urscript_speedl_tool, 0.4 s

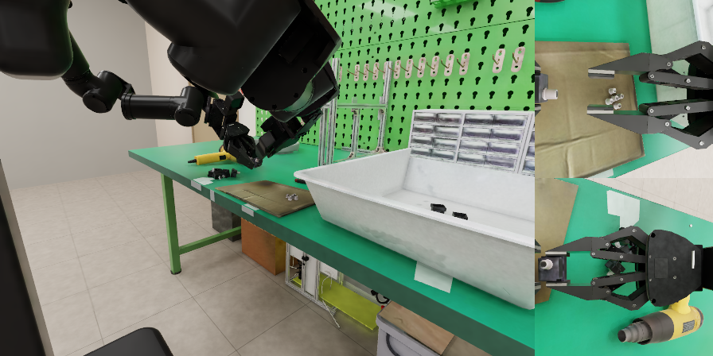R -8 142 762, -40 62 67, 77 -18 62, 23. L -37 179 811, 59 60 -54, -76 18 -63, 26. Camera 255, 0 27 96, 100 0 0

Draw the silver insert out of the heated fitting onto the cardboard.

speedl(in_tool([0.009, -0.006, 0.050, 0.07, -0.09, -0.02]), a=5) # right
rq_move(213) # right
speedl(in_tool([0.000, 0.000, 0.000, 0.00, 0.00, 0.00]), a=5) # left
rq_move(255) # left
